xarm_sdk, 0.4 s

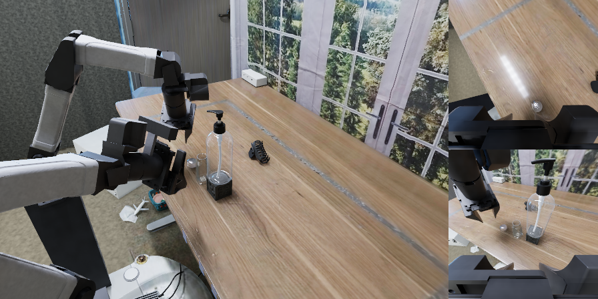R 284 -70 116, 79 36 -50, 41 -91 0, 54. L 379 132 96, 21 40 -89, 83 -55 -6, 47. Camera 97 -627 603, 42 71 -56, 86 -51 0
right.set_servo_cartesian([284.4, -70.4, 116.1, -180.0, -60.3, 24.4])
right.set_gripper_position(624)
left.set_servo_cartesian([379.1, 131.8, 95.9, -176.4, -26.8, 54.7])
left.set_gripper_position(543)

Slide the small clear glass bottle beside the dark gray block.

right.set_servo_cartesian([284.0, -71.2, 116.3, -180.0, -60.2, 24.5])
right.set_gripper_position(619)
left.set_servo_cartesian([378.4, 143.8, 124.0, -180.1, -27.8, 51.4])
left.set_gripper_position(544)
